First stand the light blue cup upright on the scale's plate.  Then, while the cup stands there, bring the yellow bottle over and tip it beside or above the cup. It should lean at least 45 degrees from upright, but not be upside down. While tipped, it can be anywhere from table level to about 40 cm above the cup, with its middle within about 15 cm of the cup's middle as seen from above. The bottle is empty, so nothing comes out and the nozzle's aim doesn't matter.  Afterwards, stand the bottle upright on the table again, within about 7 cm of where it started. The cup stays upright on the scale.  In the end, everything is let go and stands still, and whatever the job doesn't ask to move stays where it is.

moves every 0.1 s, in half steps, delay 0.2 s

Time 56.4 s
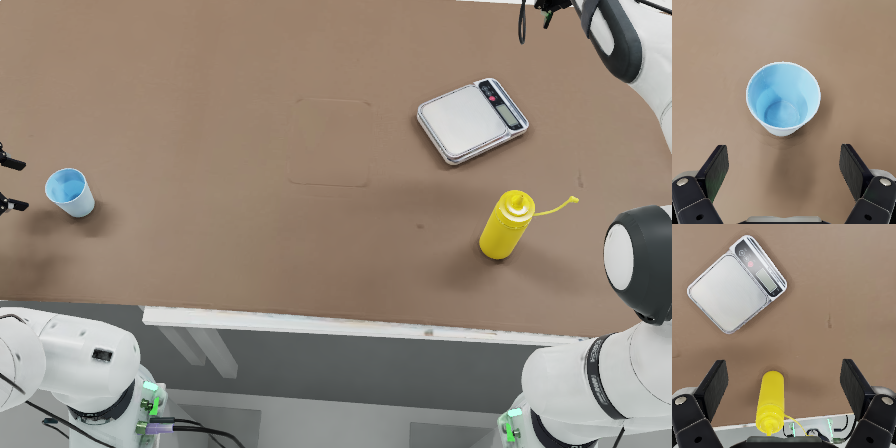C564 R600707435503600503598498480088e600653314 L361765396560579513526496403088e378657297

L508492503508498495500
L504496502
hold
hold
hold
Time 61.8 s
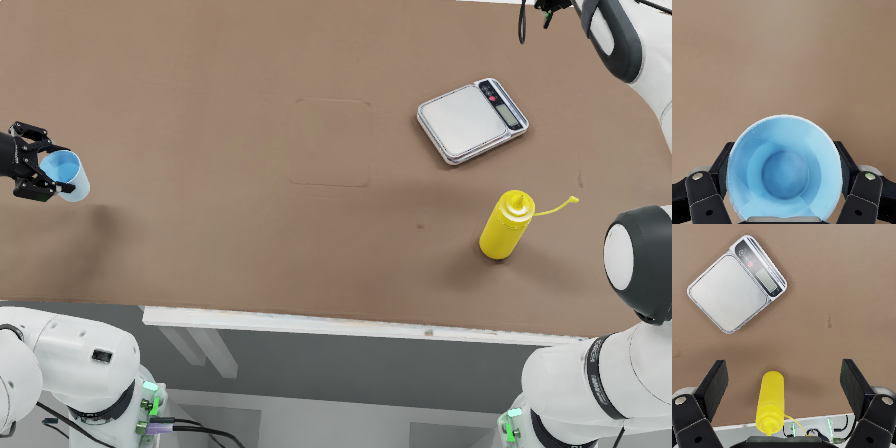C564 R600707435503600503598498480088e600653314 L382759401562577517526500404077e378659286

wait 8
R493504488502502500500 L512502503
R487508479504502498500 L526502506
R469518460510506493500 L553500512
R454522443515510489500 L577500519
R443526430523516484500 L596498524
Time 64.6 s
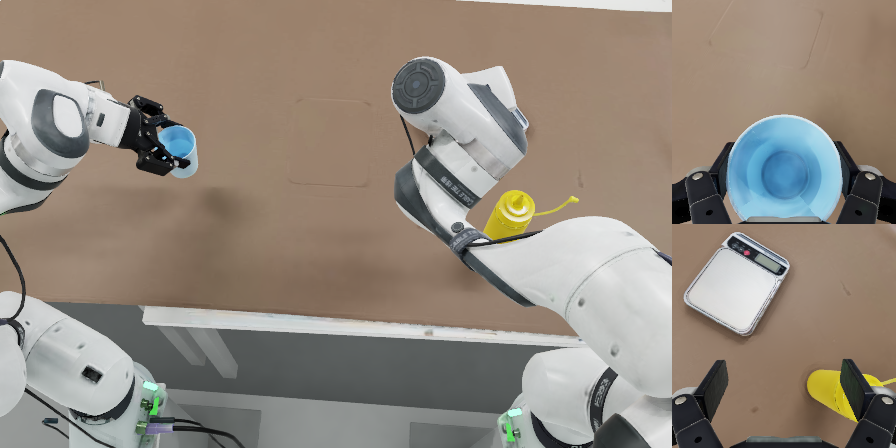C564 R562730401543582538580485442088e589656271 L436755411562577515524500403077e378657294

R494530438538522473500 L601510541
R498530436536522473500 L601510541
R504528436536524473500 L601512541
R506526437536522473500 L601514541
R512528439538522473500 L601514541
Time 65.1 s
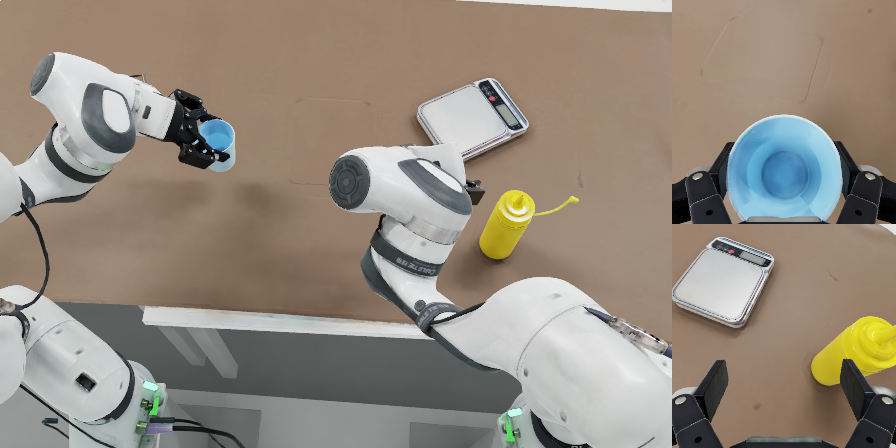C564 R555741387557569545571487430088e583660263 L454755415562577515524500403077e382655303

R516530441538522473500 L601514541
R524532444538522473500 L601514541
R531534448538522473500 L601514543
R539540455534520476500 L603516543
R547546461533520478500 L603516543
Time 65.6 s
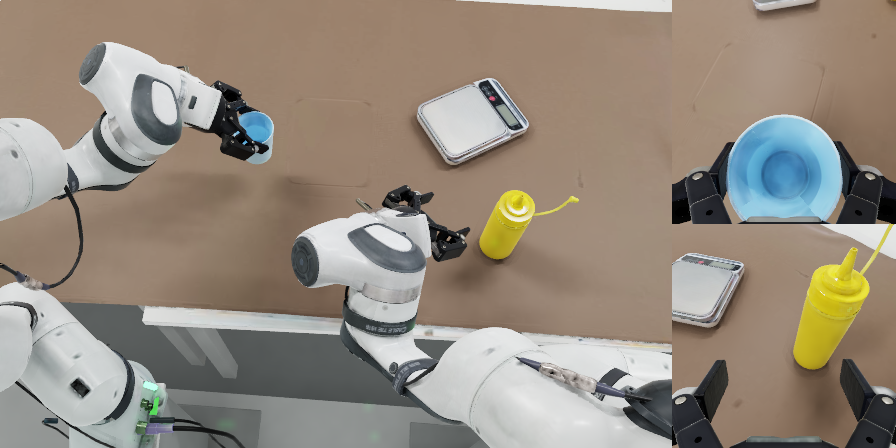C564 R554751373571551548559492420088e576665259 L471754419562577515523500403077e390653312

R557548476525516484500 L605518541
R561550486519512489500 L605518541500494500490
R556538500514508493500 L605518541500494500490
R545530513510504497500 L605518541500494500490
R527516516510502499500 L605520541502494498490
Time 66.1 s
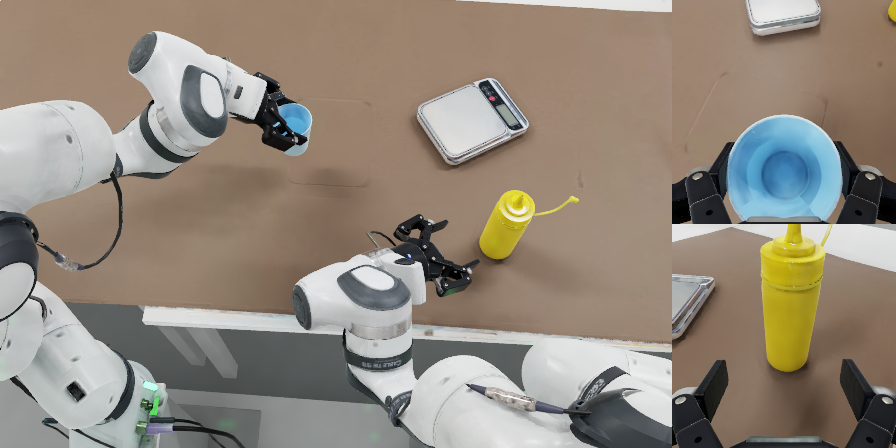C564 R561762365580537547552497414088e569669257 L489754423562577515523500403077e400654321

R515506515508502499500 L607520541502494498490
R507500514508502499500 L607522541
R503496512508500499500 L607522541
R503496512508500499500 L607520541
R501496512508500501500 L607522541
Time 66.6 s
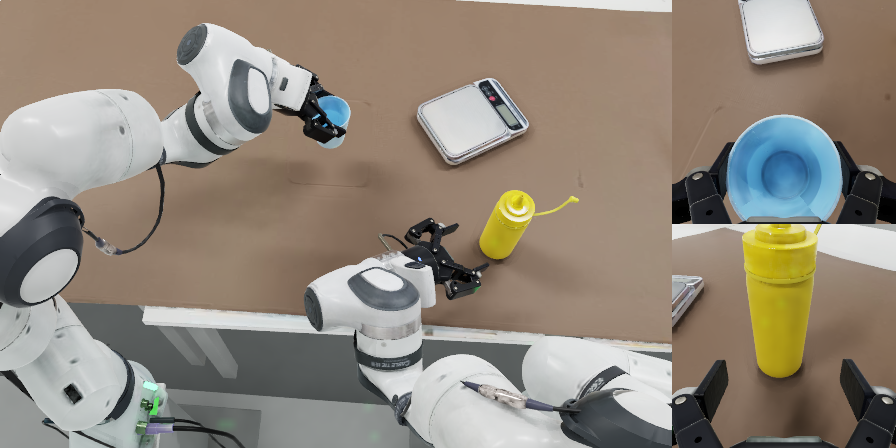C564 R566765366581536546550497414088e568670257 L506754427562577515524500403077e410656328

R503496510508500499500 L607522541
R505494508508500499500 L607524541
R504494504 L607526541
R502496502 L607526541
L607528541
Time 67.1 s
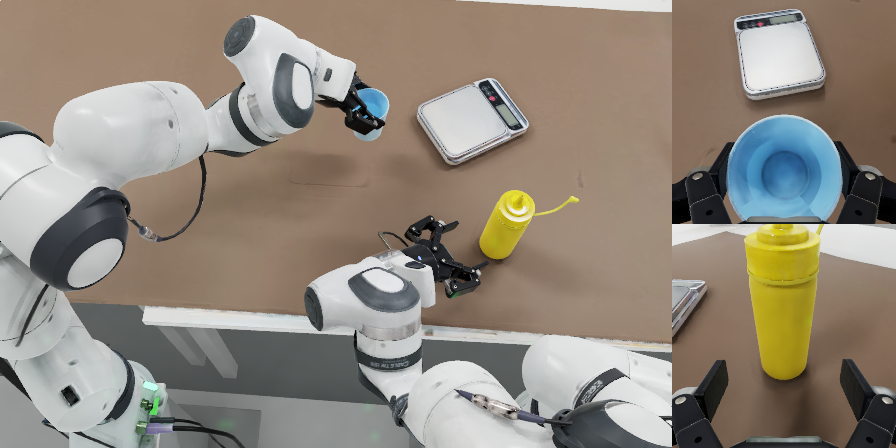C564 R566765367581535547550500413088e566672255 L525753431563576515525499403077e421660334

L607528541
R498504498 L607530541
R498504496 L607530541
R498504496 L609530539
R498502496 L609532539
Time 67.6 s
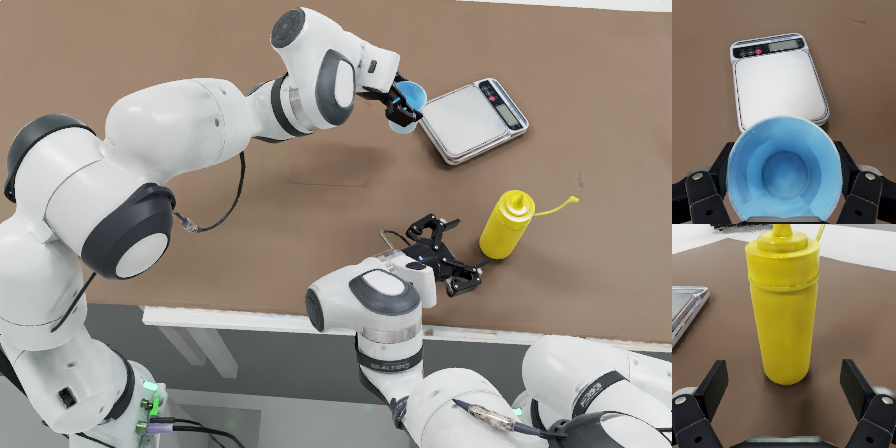C564 R566765368581533548550502414088e566674253 L542754435563576516525499403077e432667340

R498502498 L609534537
R498502498 L609536537
R498502498 L603542537
R498502498 L592544534
R498502498 L580544531
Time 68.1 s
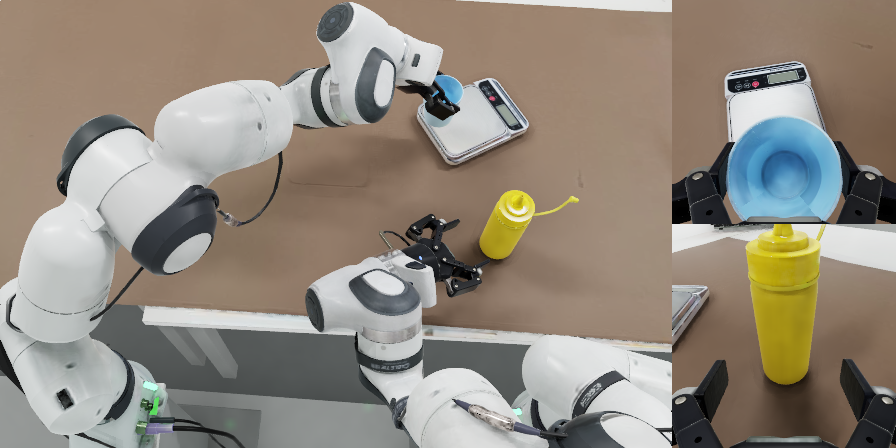C564 R566765367581533548550501414088e566674253 L560755439563576516526499403077e443676346

R498502498 L556538524
R498502498 L541542519
R498504498 L533544514
R500504498 L527546510
R500504498 L525546508
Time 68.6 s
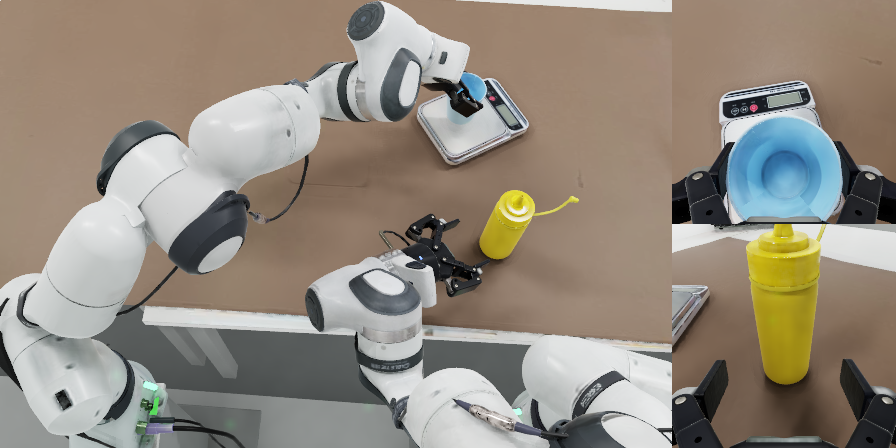C564 R566764367581533548550501414088e566674253 L570758443563576516526499403077e450685350

L525546508
L520544507
L517546507
L514546505
L512542505
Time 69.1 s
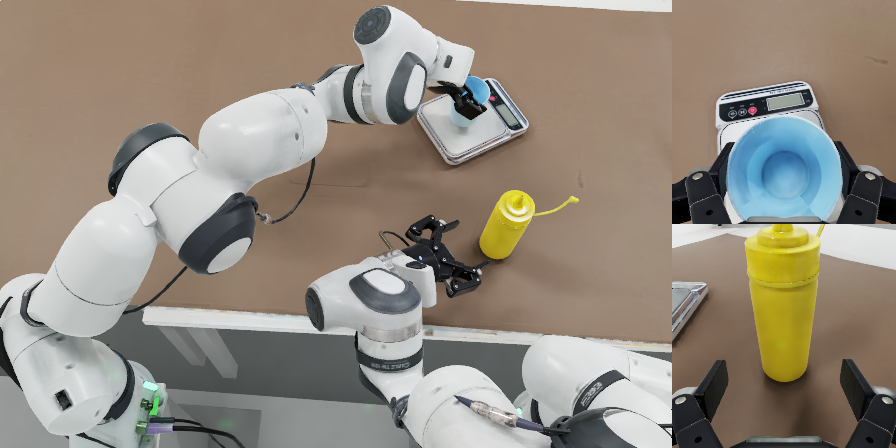C564 R566765367581535547550500414088e566673253 L573762443563576516526499403077e452689351

L512534505
L512528505
L512526505
L512526505
L510528503
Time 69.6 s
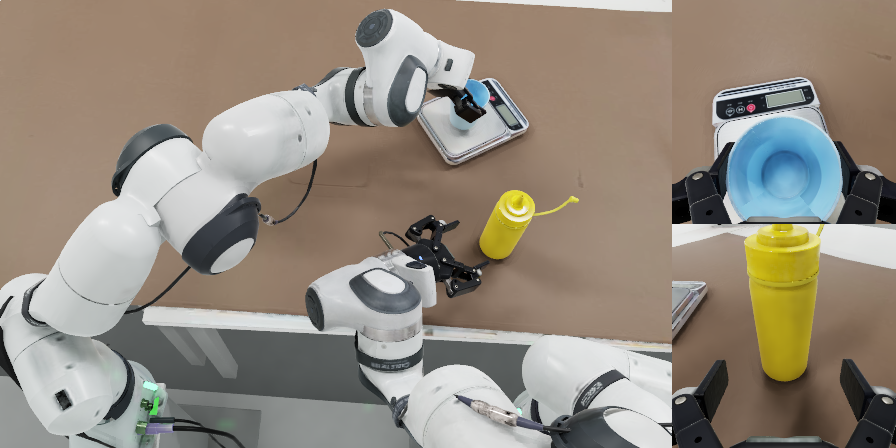C564 R566765367581535547550500414088e566673254 L573764443563576516526499403077e453690351

L510524503
L508516505
L506506506
L502500504
hold
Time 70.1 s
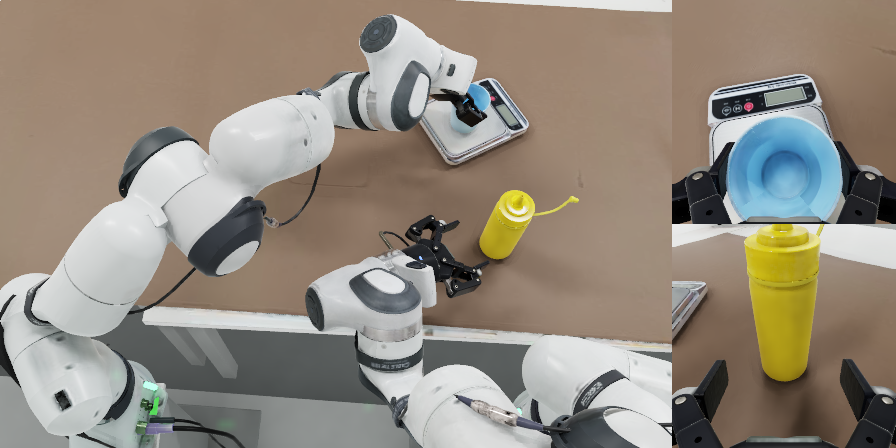C564 R566765367581535547550500414088e566673254 L574767444562577516526500403077e455692352

hold
hold
hold
hold
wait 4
R510500505 L498498498498500500514
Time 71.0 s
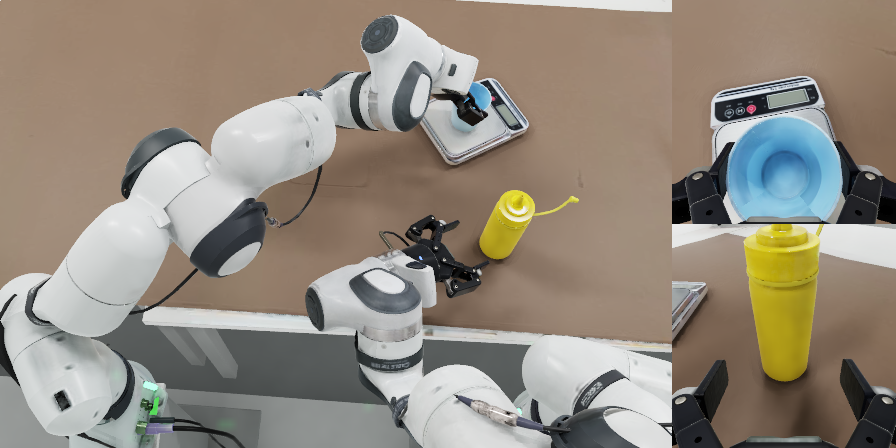C564 R566765367581535547550500413088e566673254 L575767444562577517526501403077e455693352

R519502511 L498498498498500500512
R535506518 L498498498498500500512
R550510525 L498498496498500500508
R558514532 L496486498
R563516536 L494474498
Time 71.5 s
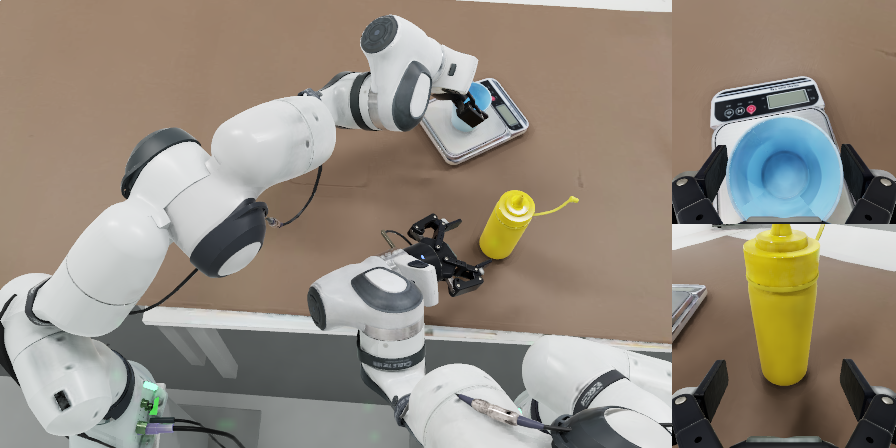C564 R568765368581534547550500413088e566673254 L575767444562577517526500403088e455693352

R563514538 L484454505
R563510538 L473436510
R559508538 L455434515
R557504536 L441438522
R548502533 L428452525
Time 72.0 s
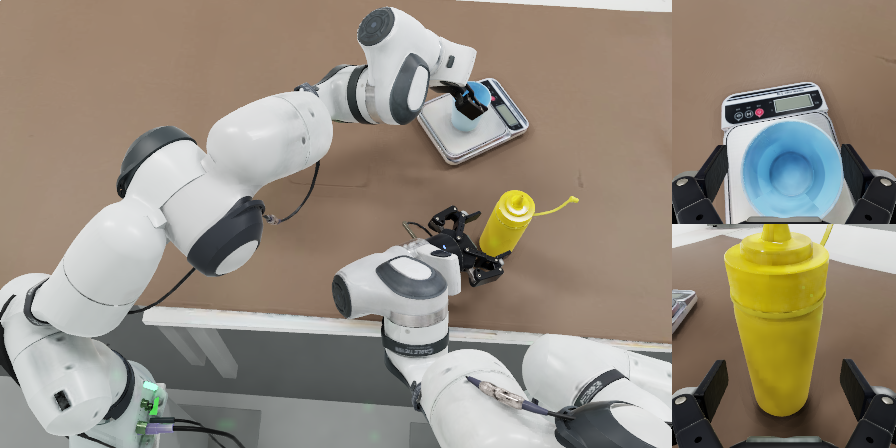C564 R578767373582534547550500413088e565672255 L573762446563576518527500404088e454691351

R544500529 L418464528498504504500
R536498526 L416474526498506504500
R530496524e488510497 L415476524500508504500
R523494520e490510497 L417476522498508502500
R519494517 L419476521498508502500
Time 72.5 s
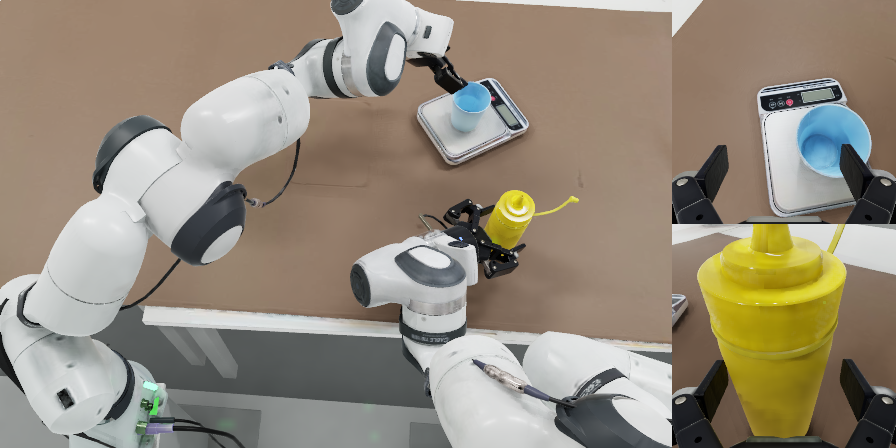C564 R584768376582535546549499413088e564672257 L561753455562576519529500404088e448685352

R515498513 L419472521498508500500
R513500511 L421468521500508500500
R513500511 L427460519500508500500
R513500511 L431452515500508500500
R513498511502500500460 L444442508498508500500
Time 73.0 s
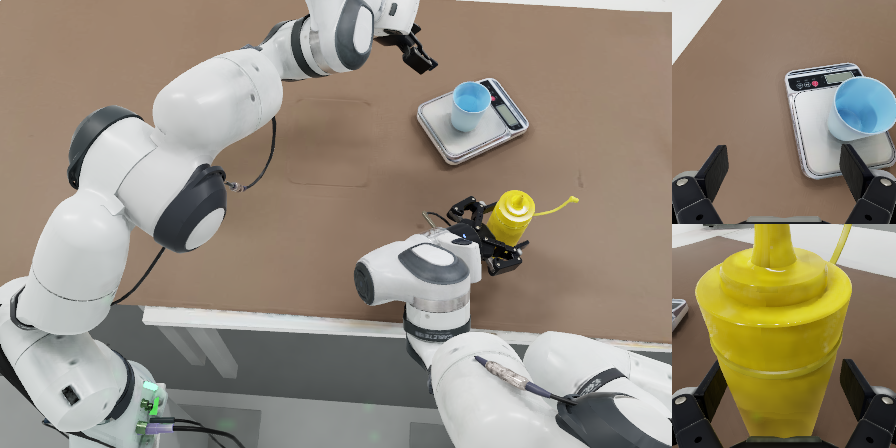C564 R586768378582535546550499413088e564671258 L547749463562576519529500404088e442681354

R511494509502500498460 L454436503500508500500
R507492508502500498460 L472452496500508502500
R502492506502498498460 L483472491500508502500
R500494502502498498460 L491490489500508504500
R500496500500498498460 L493500490500508504500
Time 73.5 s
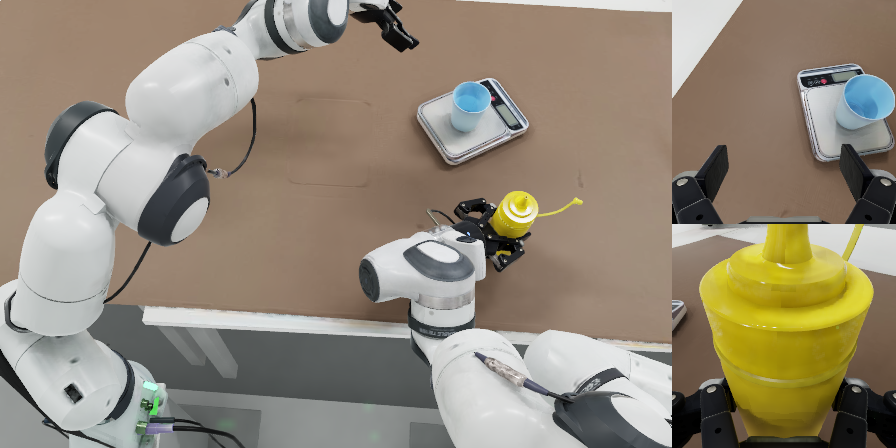C564 R587768379581535546549500413064e563672258 L539739466563576518529499404088e437677354

R498486498500498498460 L493502492500508504500
R498478498 L493500492502508504500
R496462500e527492486 L494498496502506504500
R498454500e533492484 L494498498
R500452496 L494498498
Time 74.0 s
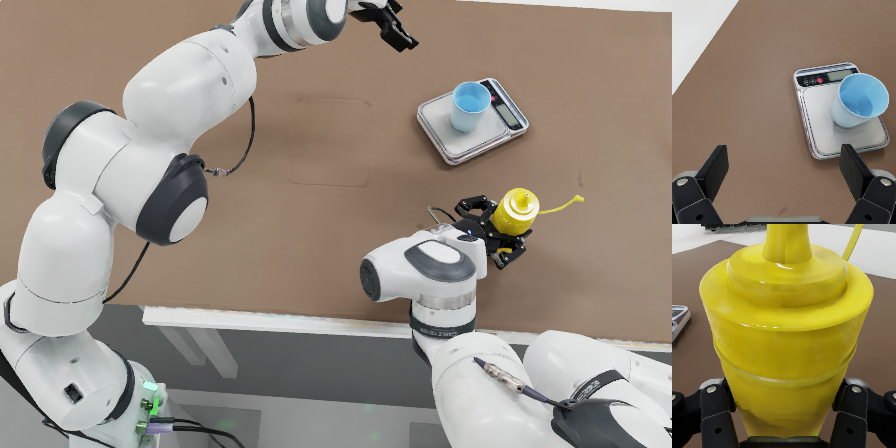C564 R587766380581534548550501414063e563673256 L538739465563576517527499404088e436676353

R501464492 L496496498
R502470494
R502474496
R502474496496504496490
R502474498496504496490
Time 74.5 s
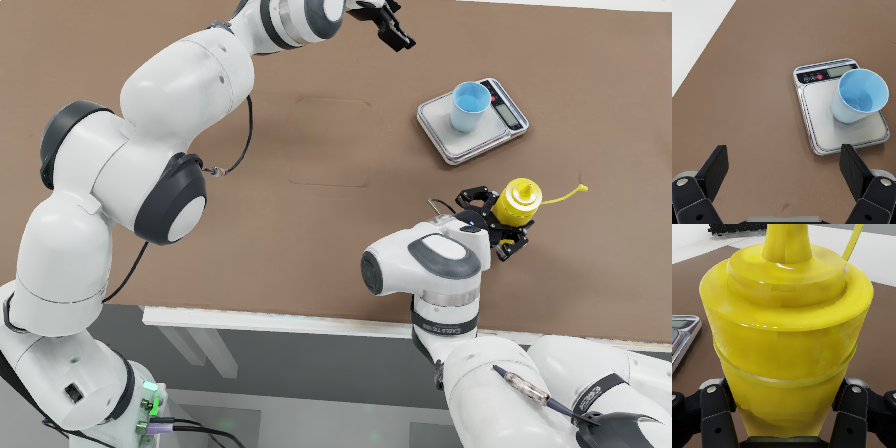C564 R587760381580535549551502414063e567672253 L537738465562577517526500403088e436676353

R500472498
R496472498
R496474496
R496480494
R497486492
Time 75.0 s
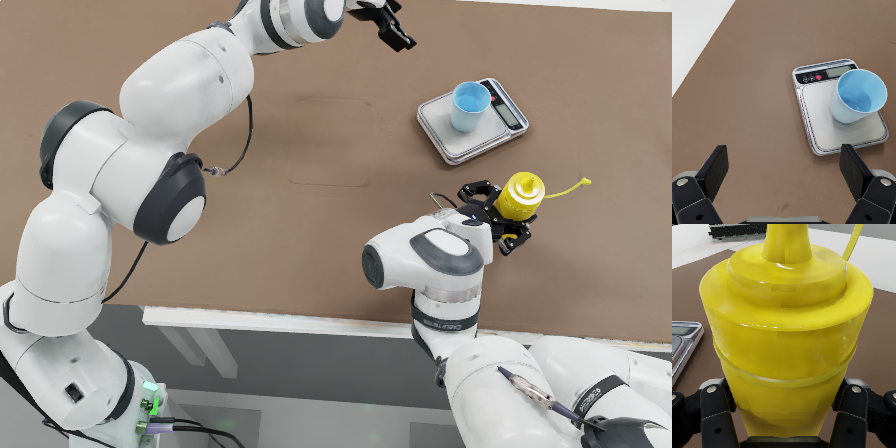C564 R587757382580535549551502414063e567673253 L538738465562577516525500403088e436676353

R499488492
R499490492
R498492494
R498498496
hold
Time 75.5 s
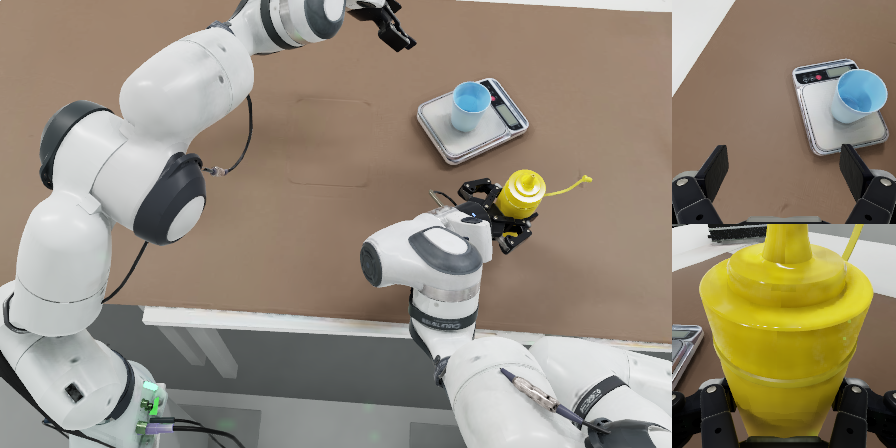C564 R587754382581534548551501414063e568673252 L538738465562577516525500403088e436676353

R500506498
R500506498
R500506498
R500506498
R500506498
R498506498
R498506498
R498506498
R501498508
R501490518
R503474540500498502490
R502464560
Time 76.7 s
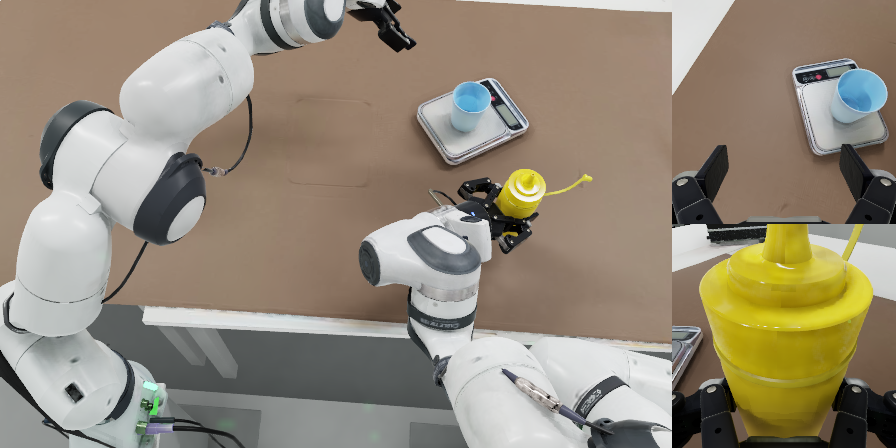C564 R587753382581534547550500413063e568672252 L537738465562577516526500403088e436676353

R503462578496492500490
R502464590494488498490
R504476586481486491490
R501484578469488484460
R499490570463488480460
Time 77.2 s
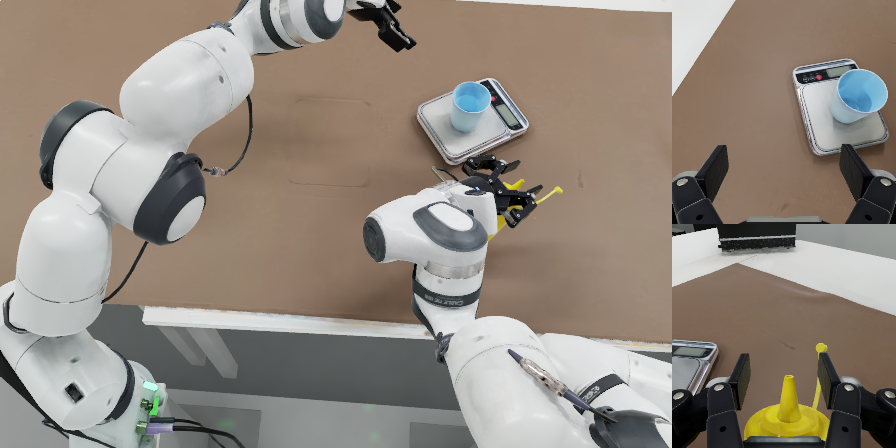C564 R588745391581532550553497415052e566671256 L537738465562577516526500403088e436676353

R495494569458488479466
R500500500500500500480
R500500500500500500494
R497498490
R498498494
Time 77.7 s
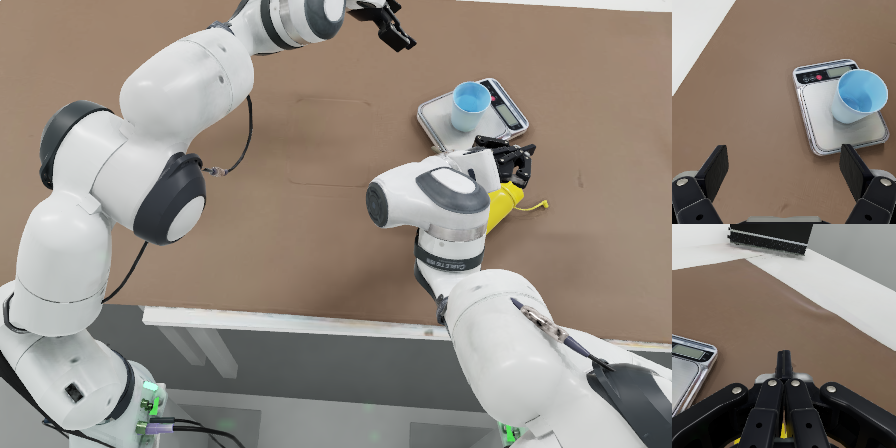C564 R590742401581533548556478420000e564667266 L538738465562577517526500403088e436676353

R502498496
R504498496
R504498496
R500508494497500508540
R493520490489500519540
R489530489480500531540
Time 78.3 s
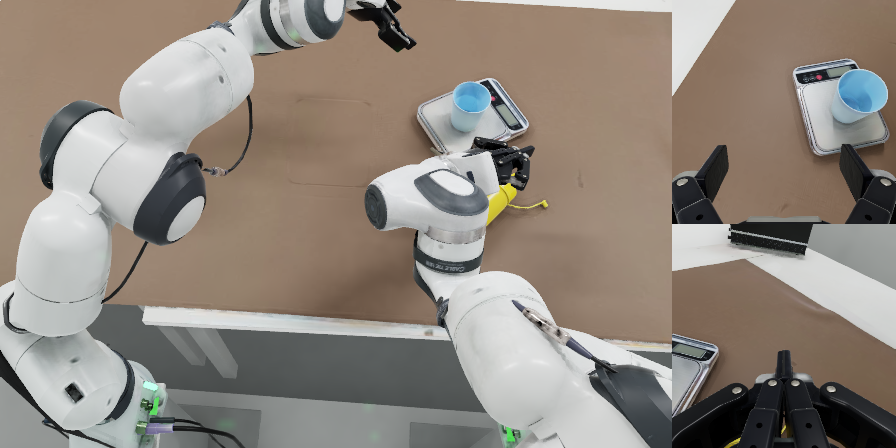C564 R589742400581533548556478420001e565667265 L538738465562577517526500403088e436676353

R481540487473500544540
R477548490469500550540
R473554492467500552540
R472556494467500552539
R468556496468500554527
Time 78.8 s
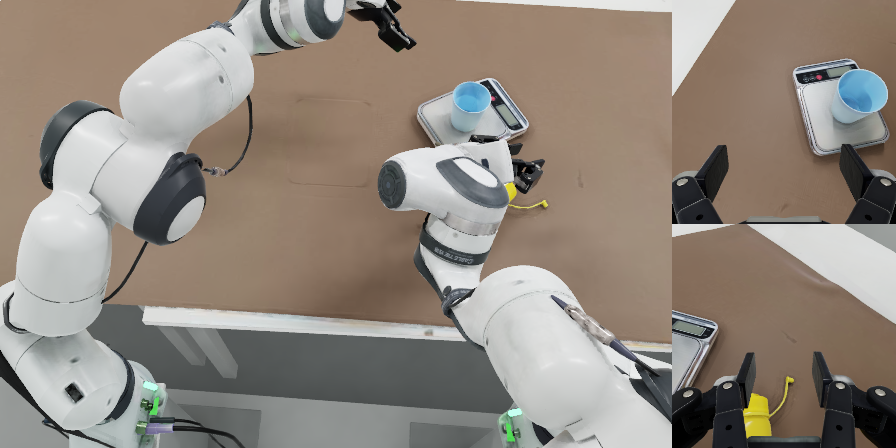C564 R589744398574552542559479422054e572664265 L538738465562577517526500403088e436676353

R466550498468500554516
R464546498468500554500
R462542501468500554500
R460542503469500552500
R460540503469500552500
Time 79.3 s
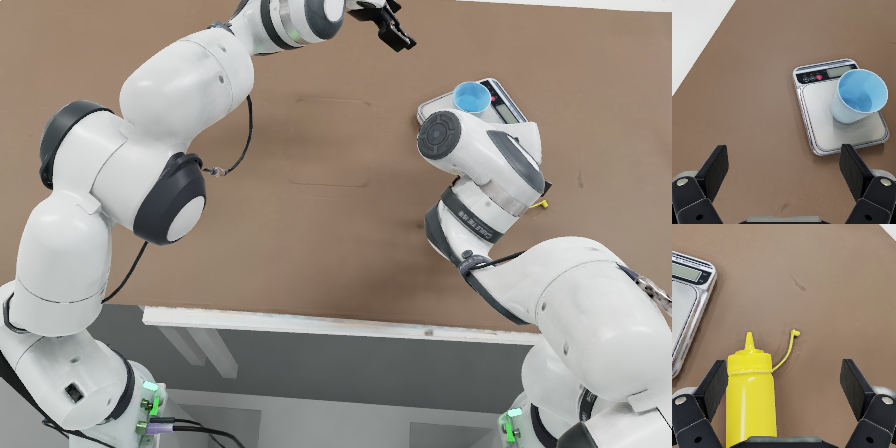C564 R587752395554579528564482425088e582658269 L538738465562577517526500403088e436676353

R460540503469502552500
R460538501469502552500
R462534501467502552500
R464532498467502550500
R464530498467502550500
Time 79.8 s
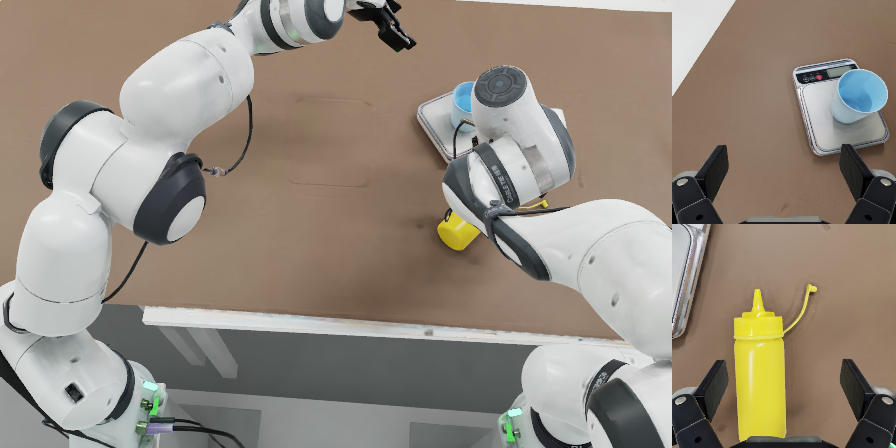C564 R583758394527596511568489428088e589654277 L538738465562577517526500403088e436676353

R462530499467502550500
R462530501467502550500
R462528503469502548500
R464524504473502544500
R466520506476502538500
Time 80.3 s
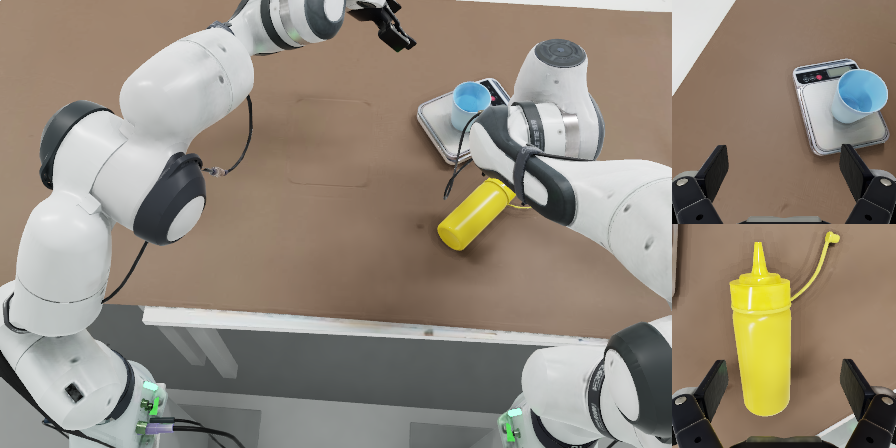C564 R580764391498600491570495429088e595652287 L538738465562577517526500403088e436676353

R466518506484502529500
R468514506489502521500
R468514506491500517500
R468510504493500515500
R472506506495502512500
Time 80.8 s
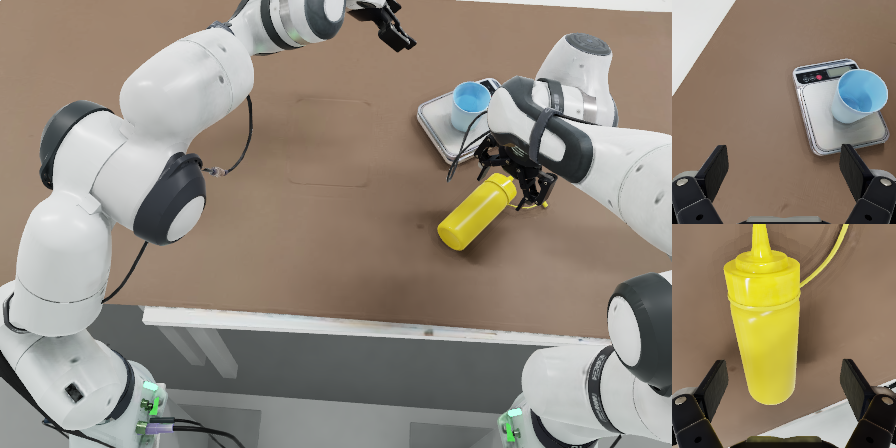C564 R578768391482596479570498428088e597651297 L538738465562577517526500403088e436676353

R476502508497502510500
R480498507499502510500
R481496509499502508500
R481496509499502508500
R481496509499502508500
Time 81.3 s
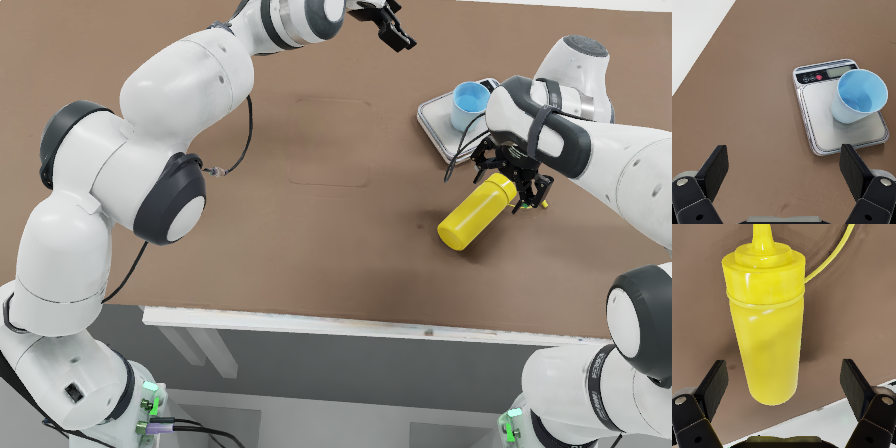C564 R577770390480595477570498429088e597651299 L538738465562577517526500403088e436676353

R484498507499500508500
R490500505
R496502502
hold
hold
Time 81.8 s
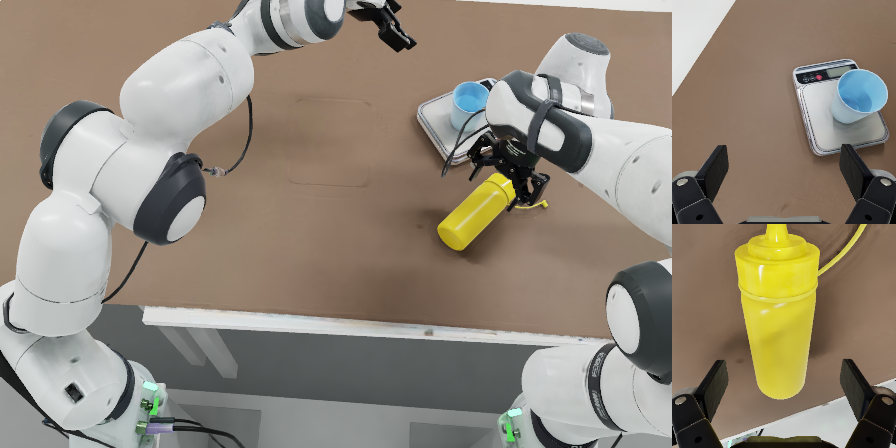C564 R574769391476594477570500428088e597651300 L538738465562577517526500403088e436676353

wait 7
R500510498
R500524498
R500542498
R500560498
R500570500
R498576502
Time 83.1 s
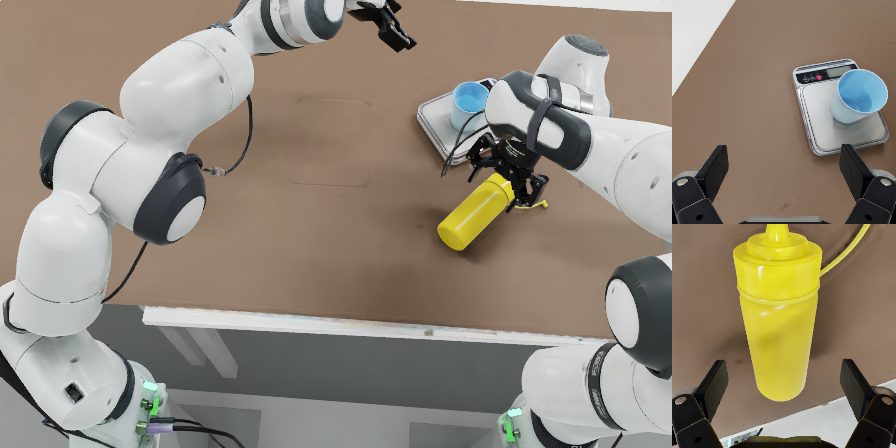C564 R574771391475594476570500429088e597651302 L538738465562577517526500403088e436676353

R498566502
R496558504
R496548504
R496544504
R496542504
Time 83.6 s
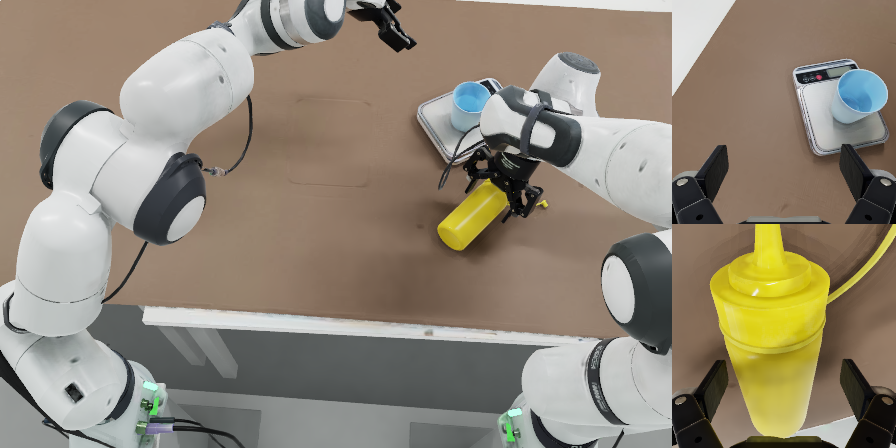C564 R575781391475594475570500428088e598652308 L538738465562577517526500403088e436676353

R496540502
R496532502
R496524502
R498518502504500498460
R498514502506500498460
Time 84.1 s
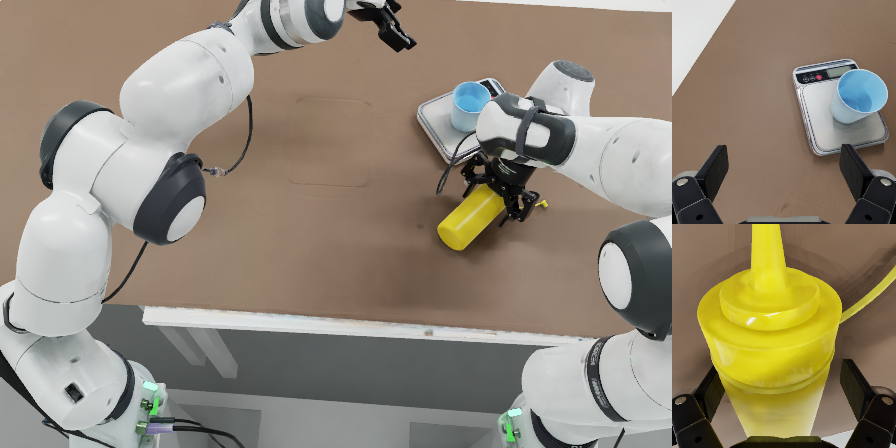C564 R575786391475594475570499428088e598653312 L538738465562577517526500403088e436676353

R498512500504500498460
R500508498502500498460
R500506496502500498460
R500506496502500498460
R500506496502500498460
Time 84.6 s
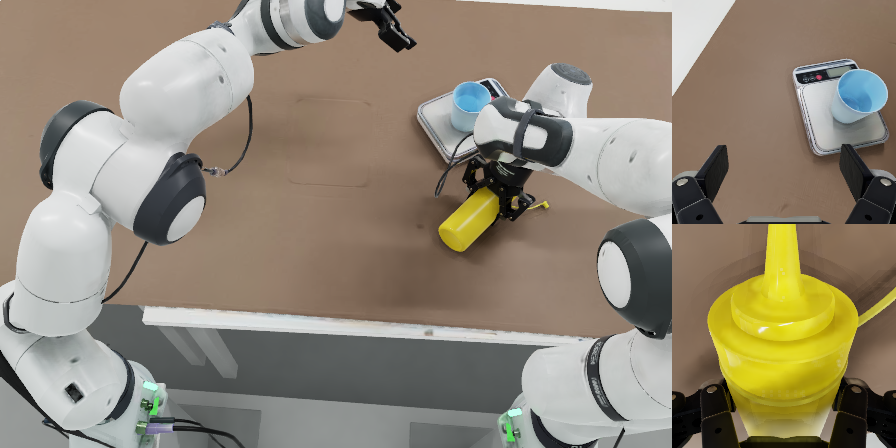C564 R574787391476594477570500428063e597653312 L538738465562577517526500403088e436676353

R500506496
R500506496
R500506496
R500506496
R500494496
R500484496
R500460496
R500436496
R500412496
R502392494
R505386492
R507386487
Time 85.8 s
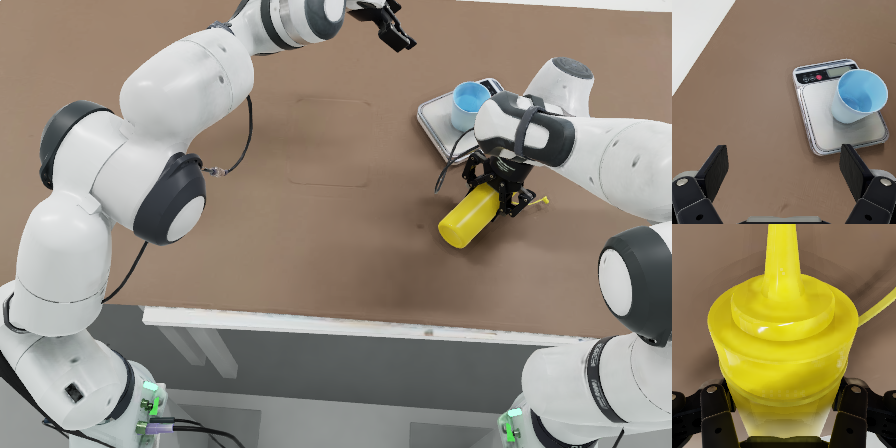C564 R573783392475594477571501429063e597652309 L538738465562577517526500403088e436676353

R507388487
R509392485498502494490
R511398487498502494490
R513402487498502494490
R515428487497504492490
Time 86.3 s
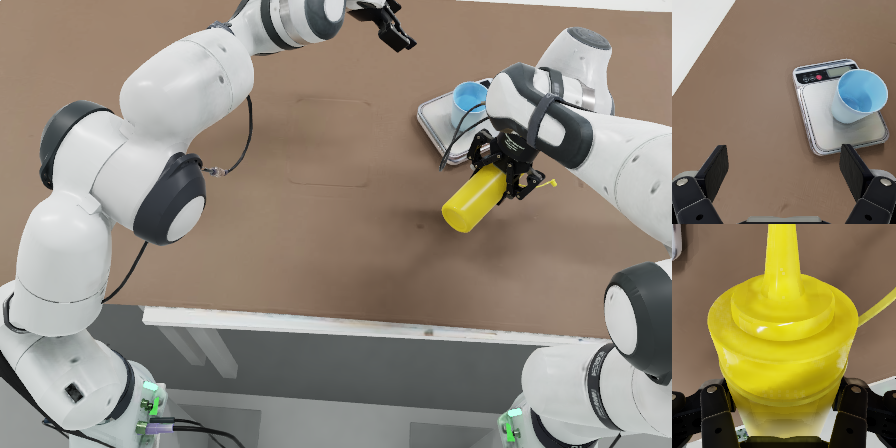C564 R572765392474594478571503429063e597651300 L538738465562577517526500403088e436676353

R517452487497504492490
R517470487497504492490
R519480485497502492490
R519480485495502492490
R519480485495502492490
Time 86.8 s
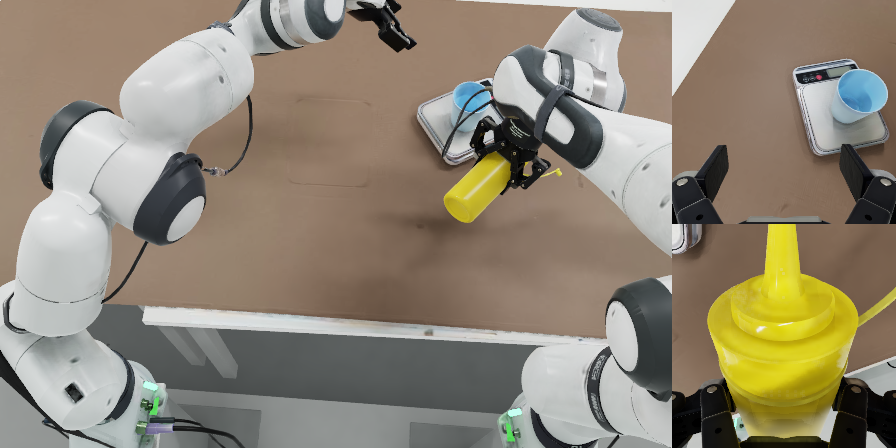C564 R572757393473594478571504429063e596651295 L538738465562577517526500403088e436676353

R517482489497502492490
R514484493500502494490
R508490495
R504496498
hold
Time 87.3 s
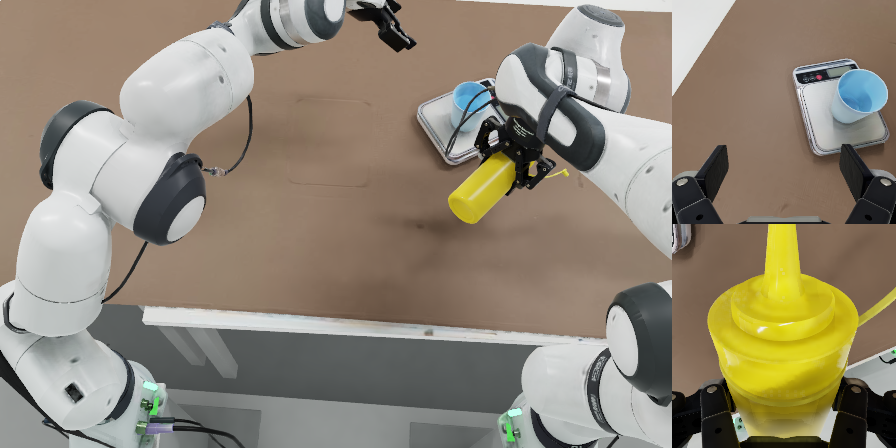C564 R574755391476594477570500429063e596651294 L538738465562577517526500403088e436676353

R498504500
R498506500
R498506500
R498506500
R498506500
R498506500
R498504500
R498504502
R498502502
R498502504
R497492510502496496490
R497484516503492492490
R498468526507482483490
R496454532508474475490
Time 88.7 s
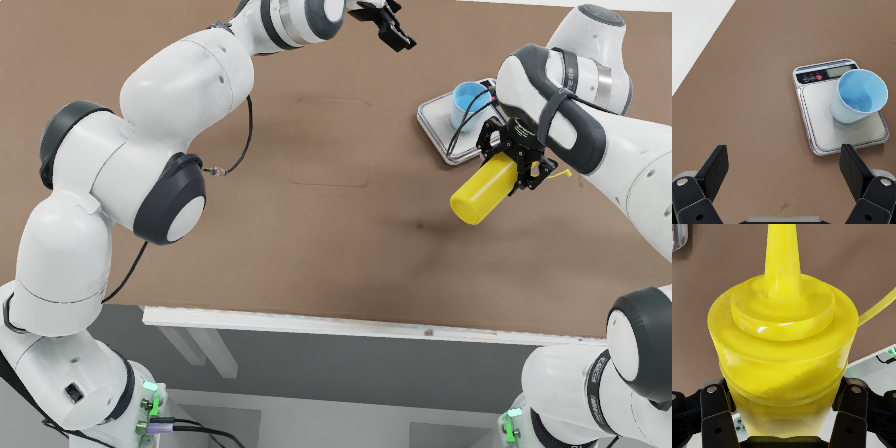C564 R574754390477595477571499429063e596651293 L538738465562577517526500403088e436676353

R492444537510470471490
R490440537508468469490
R491444541508468467490
R493448543508468467490
R492460553508468467490
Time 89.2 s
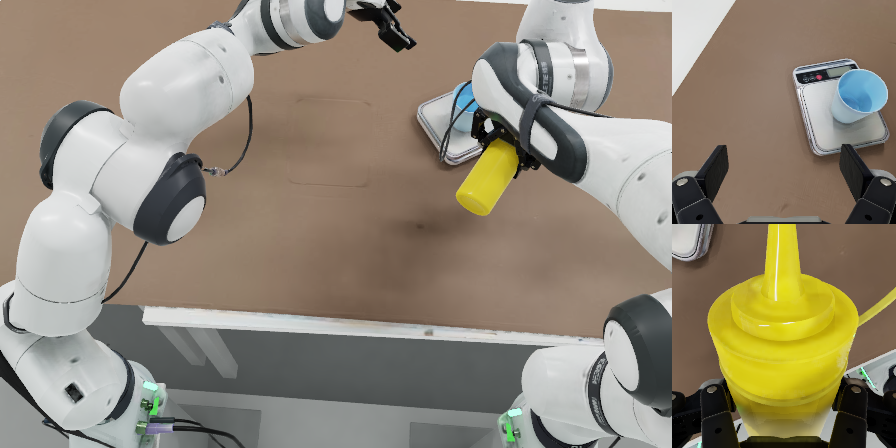C564 R575746395498598481581491442063e595651293 L538738465562577517526500403088e436676353

R490470559506468468490
R490490563506468470490
R488504563506470472490
R489510549503478480490
R487512547503480484490
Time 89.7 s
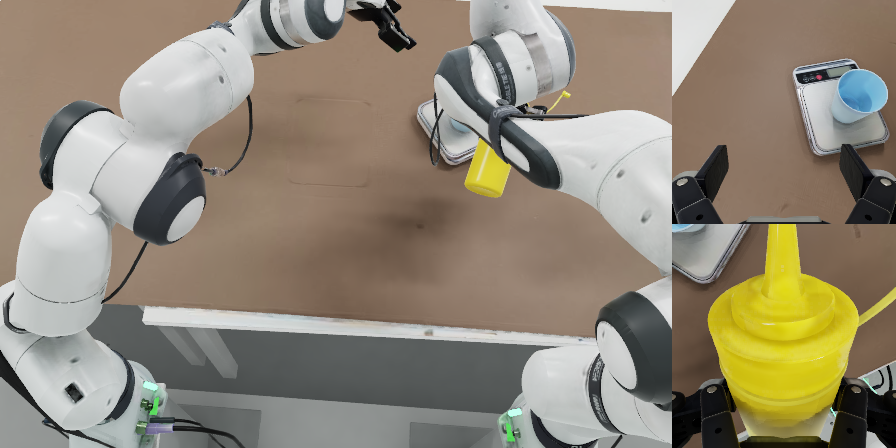C564 R575740403523597491588475460063e593652297 L538738465562577517526500403088e436676353

R489512547505482486490
R489510545507484485490
R489510541507486487490
R486508533505490492490
R486502533504492494490
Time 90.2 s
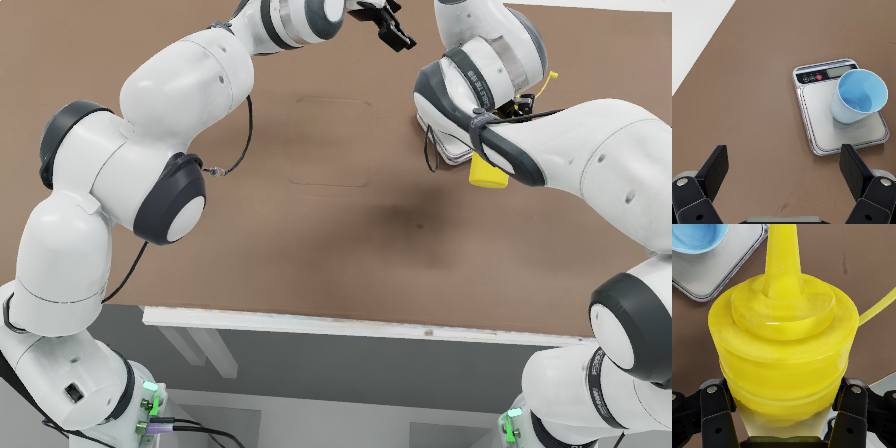C564 R575742409536593496589465470063e592652303 L538738465562577517526500403088e436676353

R486498535504492496490
R486496537504492496490
R488498531504494498490
R488500525
R489500521
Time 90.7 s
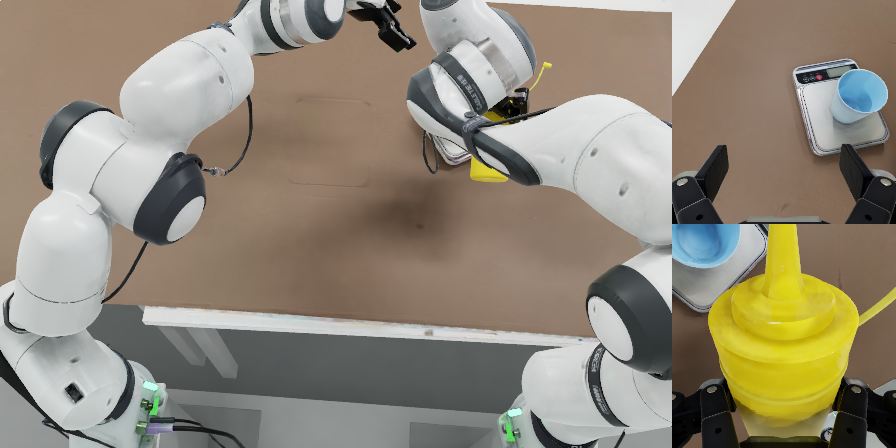C564 R575742412540591499588461474063e592652305 L538738465562577517526500403088e436676353

R489500519
R489500517
R489500517
R491502515
R495502510
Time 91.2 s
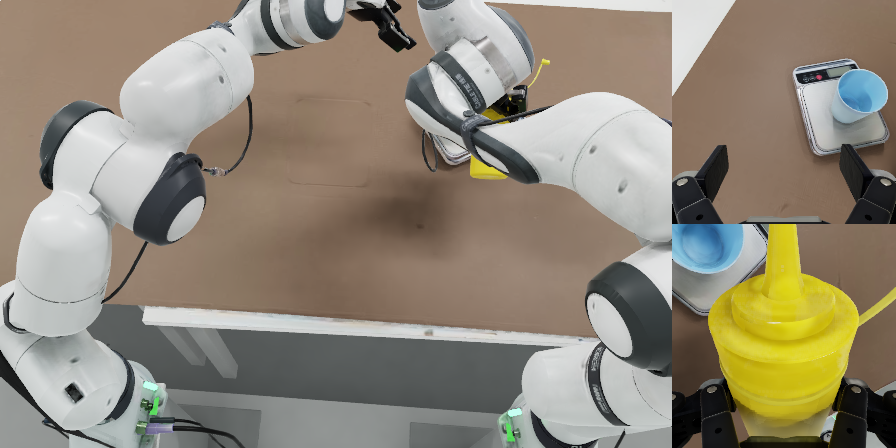C564 R574742413541591500588461475063e592652306 L538738465562577517526500403088e436676353

R498502506
hold
hold
hold
hold
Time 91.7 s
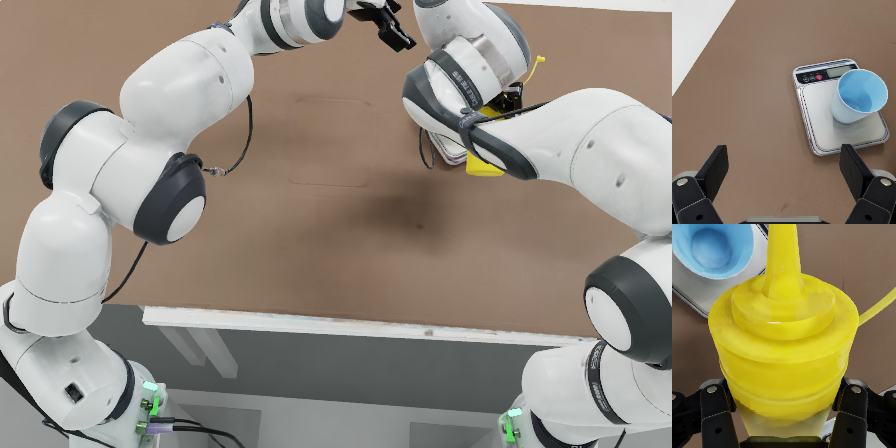C564 R573743415540591501589461475063e592653308 L538738465562577517526500403088e436676353

hold
hold
R505500488508500499490
R508504475514500499490
R515508459528506496490
R524508442538510493490
